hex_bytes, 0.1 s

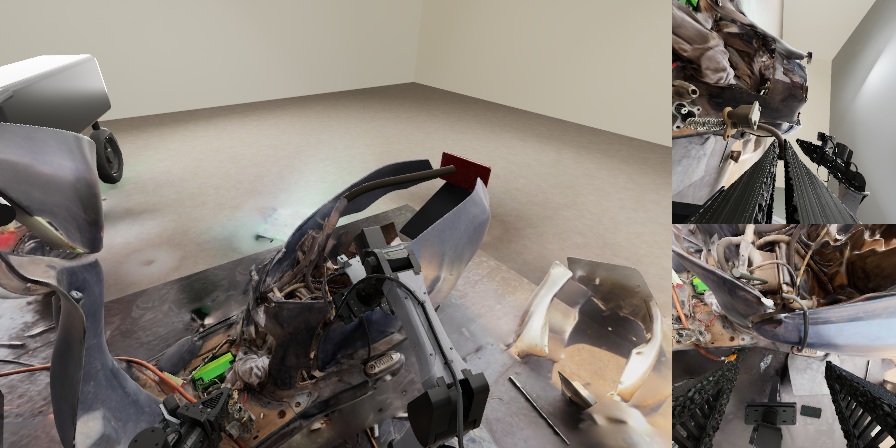R 50 615 592, -24 89 39, 85 0 53, 92. L -237 706 434, 37 5 93, -9 -99 9, 9. Camera 920, 0 54 84, 100 0 0

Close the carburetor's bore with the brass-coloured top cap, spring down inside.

8008008008008008000437EF7FA7FF7AE80D839FFF
